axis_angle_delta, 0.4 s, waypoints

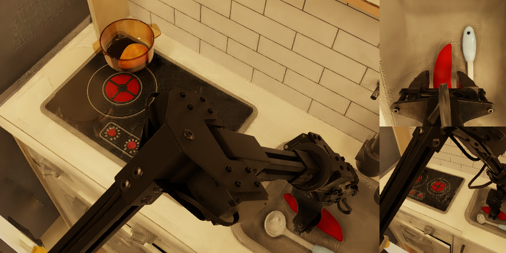R 359 -165 22, 13 0 -99, -99 3 -13, 43. Camera 44 -179 689, 41 31 -86, 60 -80 0

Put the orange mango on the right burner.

position: -0.3 4.1 7.5; rotation: -0.02 0.00 -1.00 9.2; gripper: 4.4
